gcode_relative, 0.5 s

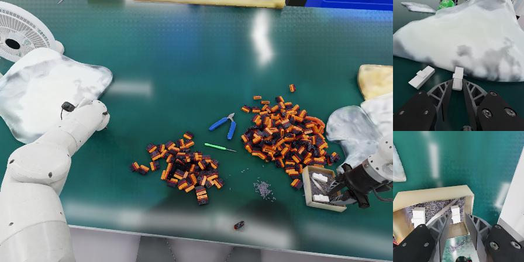R 343 -396 47, -19 28 -94, -97 9 22, 26. L 593 593 24, 40 67 -63, 91 -35 20, 18. Camera 98 28 724, 56 6 -82, 10 -100 0

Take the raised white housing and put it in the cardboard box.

T1 G91 G1 X38.1 Y61.1 Z67.9 A-0.6 B-6.5 C10.2 S40.1
T2 G91 G1 X-5.5 Y-35.4 Z67.7 A2.6 B-1.7 C-18.7 S0.0
